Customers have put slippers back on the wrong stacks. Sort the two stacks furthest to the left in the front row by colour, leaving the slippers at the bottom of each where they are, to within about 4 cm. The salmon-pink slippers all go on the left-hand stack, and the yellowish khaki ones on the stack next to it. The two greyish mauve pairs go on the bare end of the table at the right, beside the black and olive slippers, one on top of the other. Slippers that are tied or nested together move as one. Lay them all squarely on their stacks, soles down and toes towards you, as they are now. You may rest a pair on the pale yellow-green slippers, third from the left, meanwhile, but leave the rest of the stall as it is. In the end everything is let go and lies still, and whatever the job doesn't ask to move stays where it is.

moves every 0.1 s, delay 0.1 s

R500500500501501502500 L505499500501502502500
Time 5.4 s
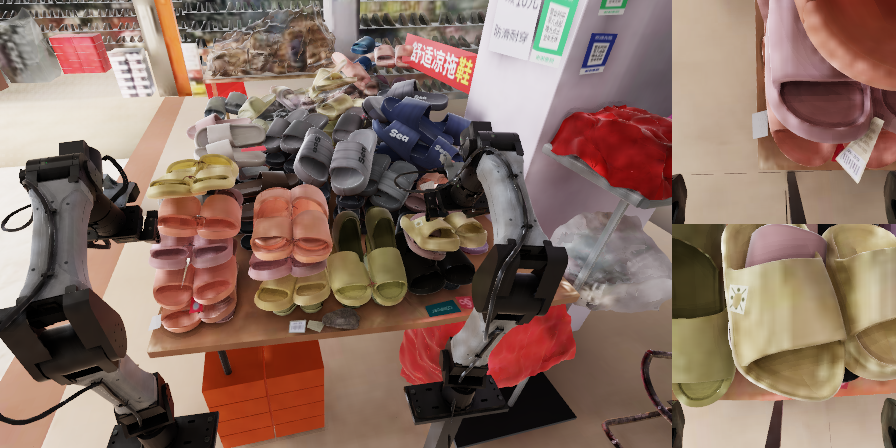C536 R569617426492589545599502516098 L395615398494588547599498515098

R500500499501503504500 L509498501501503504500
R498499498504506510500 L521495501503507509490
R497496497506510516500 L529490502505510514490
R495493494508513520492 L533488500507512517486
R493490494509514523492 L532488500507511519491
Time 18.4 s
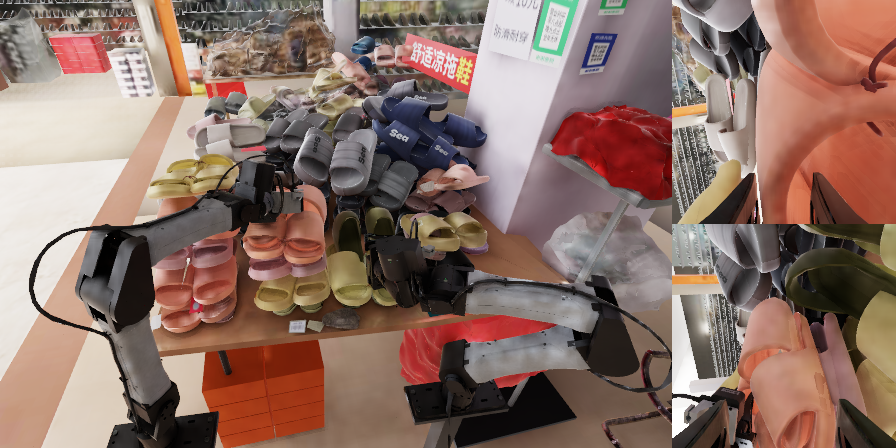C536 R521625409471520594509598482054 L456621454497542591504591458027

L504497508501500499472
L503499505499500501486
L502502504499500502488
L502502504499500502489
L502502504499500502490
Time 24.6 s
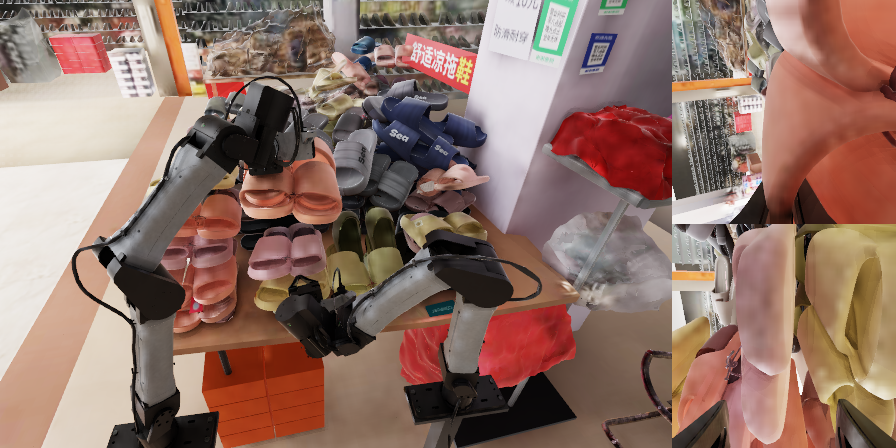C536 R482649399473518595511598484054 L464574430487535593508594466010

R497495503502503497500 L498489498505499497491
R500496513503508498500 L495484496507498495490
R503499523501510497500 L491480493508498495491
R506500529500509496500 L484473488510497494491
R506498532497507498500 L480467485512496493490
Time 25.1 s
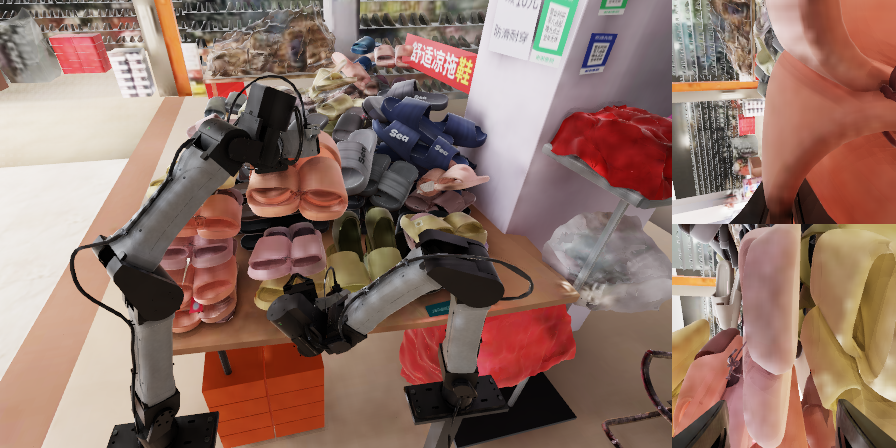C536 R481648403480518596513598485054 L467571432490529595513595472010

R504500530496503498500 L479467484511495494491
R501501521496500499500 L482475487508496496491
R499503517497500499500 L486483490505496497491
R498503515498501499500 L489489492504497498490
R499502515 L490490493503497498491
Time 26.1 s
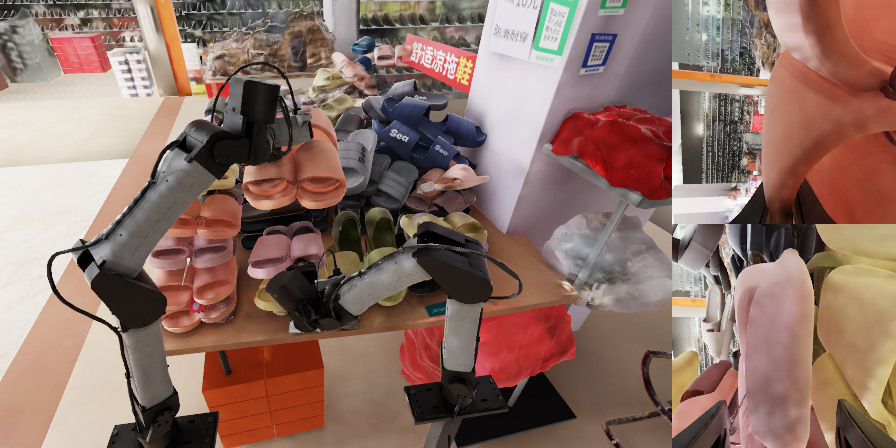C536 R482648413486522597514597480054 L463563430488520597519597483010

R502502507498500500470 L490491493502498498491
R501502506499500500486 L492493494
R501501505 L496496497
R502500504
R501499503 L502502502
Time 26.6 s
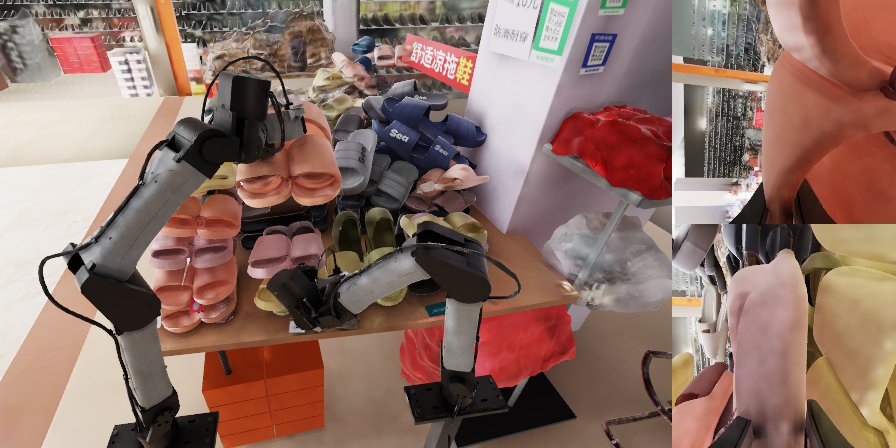C536 R482649415486524596514597478024 L460560427487518598521597485010

R501499505 L503503502
R501499507500502500500 L503502502
R502500509 L503502502
R501500508 L503502502
R500499507 L503502502
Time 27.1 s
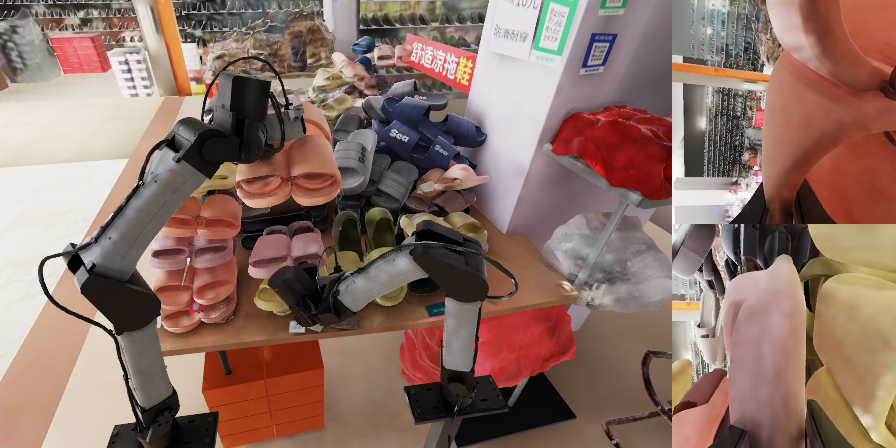C536 R483650417487524596514597478024 L460560427487518597521597485010

R499498504501501500476 L503502502
R499498502501500499476 L503502502
R499496501501500500483 L502502502
R499496501501501501485 L502502502
R499496501501501501486 L502502502
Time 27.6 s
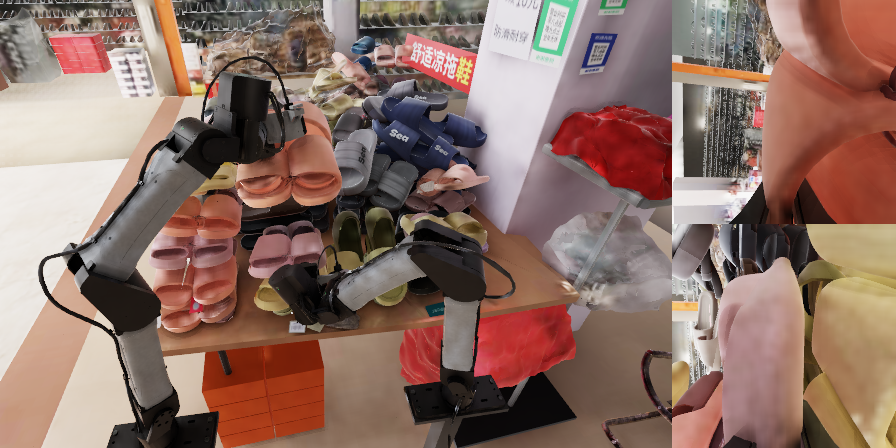C536 R483650418488524596515596478015 L460560427487518597522597485010

R499496501501501501486 L502501502
R499496501 L502501501
R499496501 L501499501
R500496501 L499498499
R500496501 L499497499
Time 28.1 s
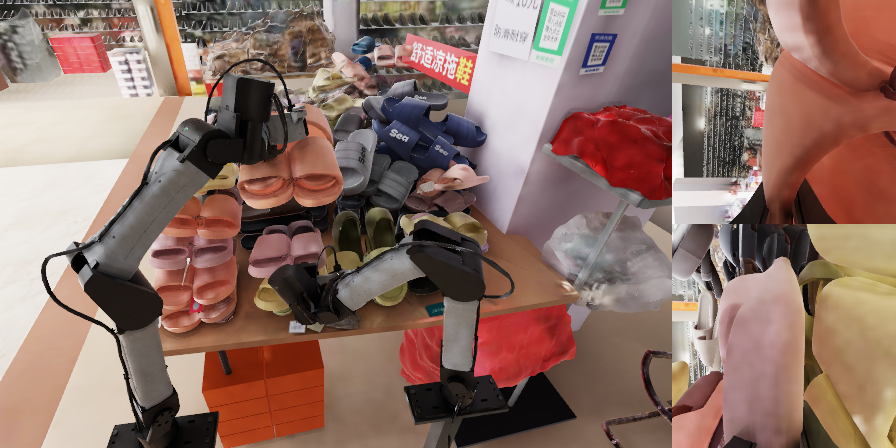C536 R482650418488524596515596478015 L461562428487519597521597484010

R500496500 L499498499
R500496500 L499497499
R500496500 L499498499
R500496500 L499498499
R500496500
R501496500
R501497500
R501497500
R501497500
R502494499
R502491499
R504481497502500501490
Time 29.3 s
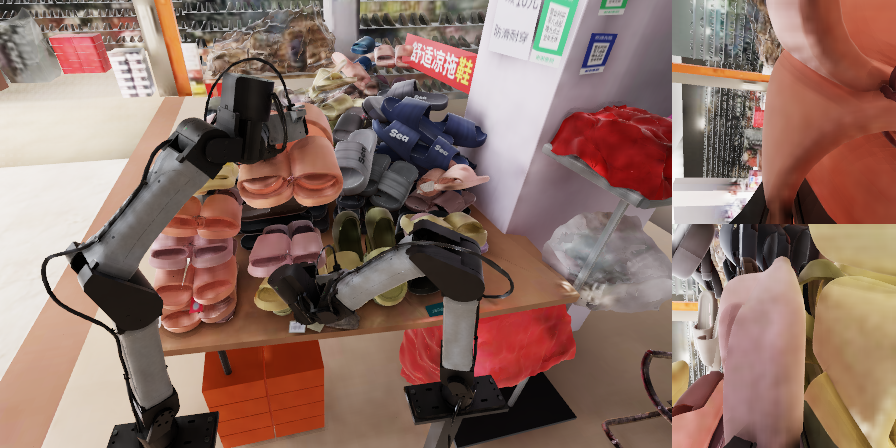C536 R482650418488524596516596478015 L461561428487518597521597485010

R507471495503500502490
R510457490504500502490
R513444486506500503490
R513435478508499505490
R514433471509498504490
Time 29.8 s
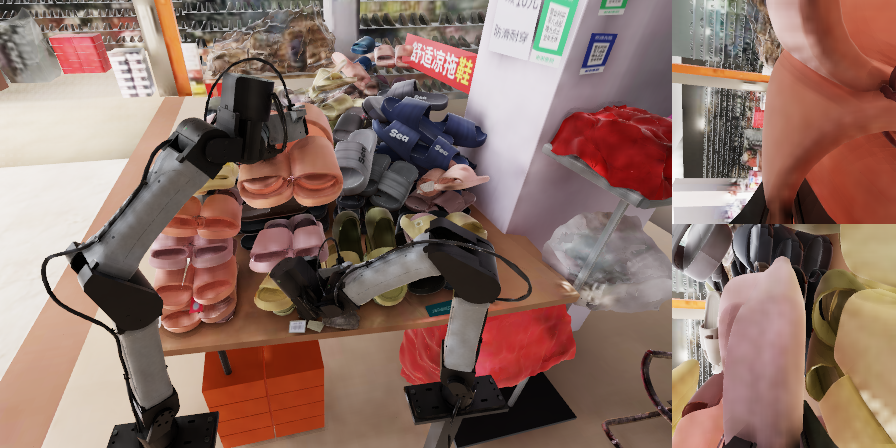C536 R485639415487521597517597481015 L461561428487518597521597485010

R521439471509498502490
R526446474508499501490
R536458483506500500490
R542469489504500499490
R536484493
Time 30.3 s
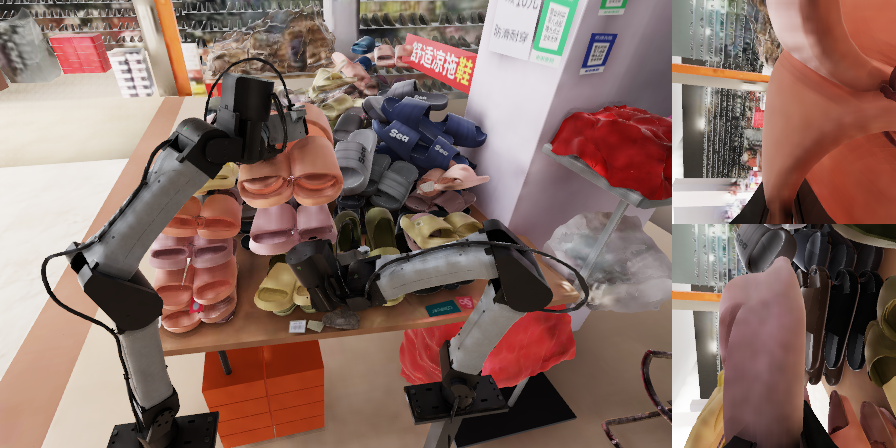C536 R494617407483511598511599490015 L461561428487518597521597485010

R537496496501499496490
R537503498499498495490
R536506498498497495490
R537502501498497498490
R538503504498496499490
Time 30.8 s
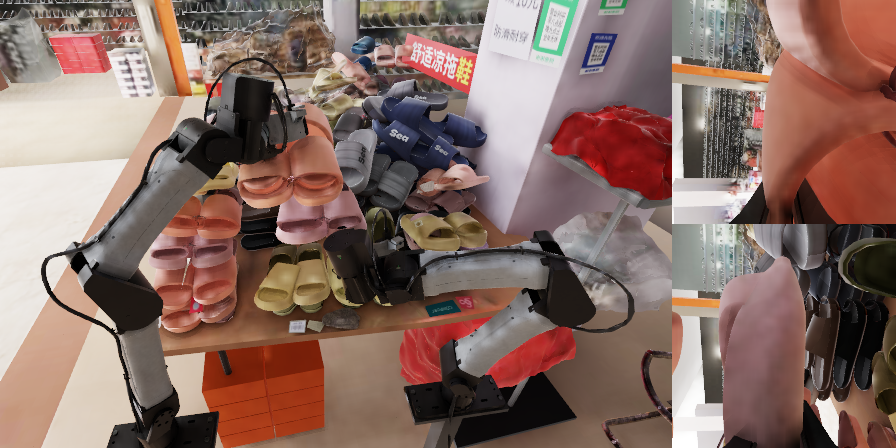C536 R509612406485510598511599491015 L461561428487518597521597485010

R533506504498496497490
R531507506498495496490
R529508508497494496490
R524511507497493495490
R523509509497493496490
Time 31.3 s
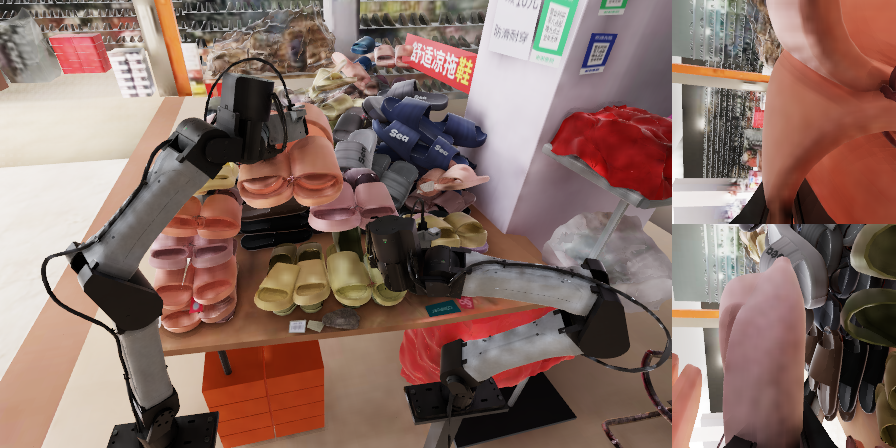C536 R528608410489510599508599490015 L461561428487518597521597485010

R522510512496491496490
R518512512496491495490
R515511512496489496490
R513510514496487496490
R509511513496486496490
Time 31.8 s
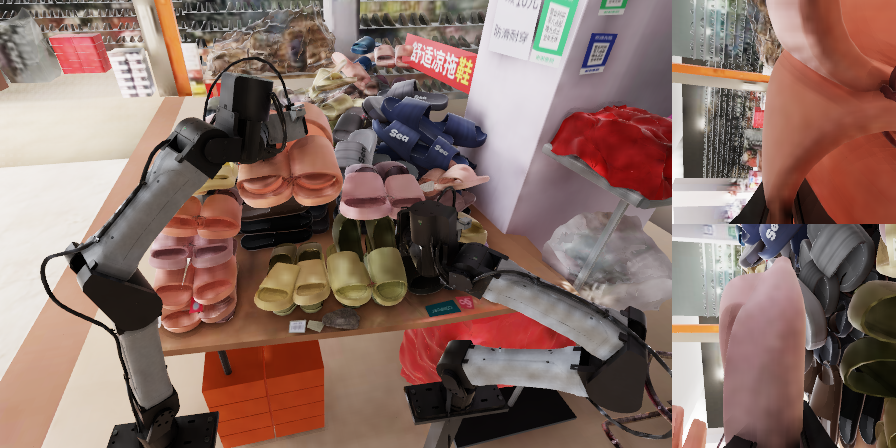C536 R545607417494513599509599487015 L461561428487518597521597485010

R508507513497485498490
R506504513497483499490
R504503512497483500490
R499498509498482501490
R493494507500481502490
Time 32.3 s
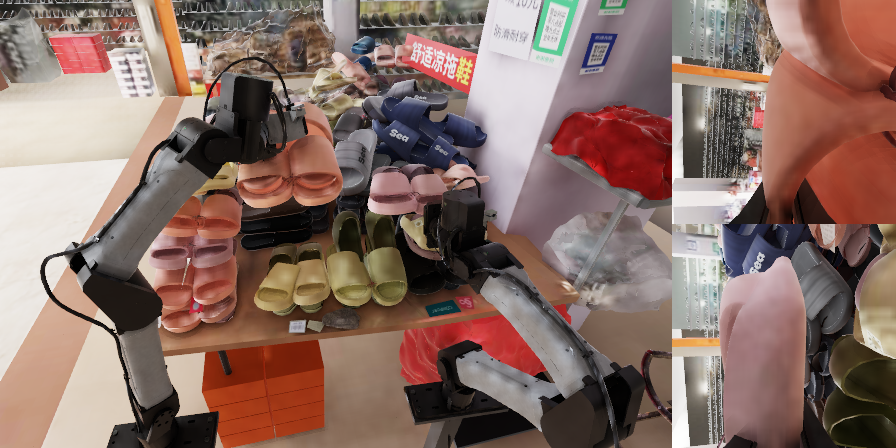C536 R559609424499519598510598481015 L461561428487518597521597485010

R490490506501482502490
R488487504503483502490
R487484502504484502490
R487484501504485502490
R487483501505487501490
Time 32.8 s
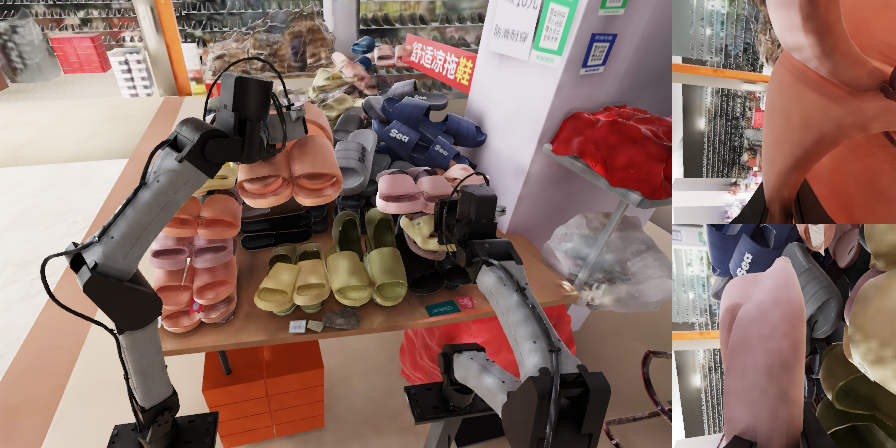C536 R564611428494523597510597477015 L461561428487518597521597485010

R488484501505487501490
R489484501505488501490
R490484501505489501490
R488484500505489501490
R486484498505489501490
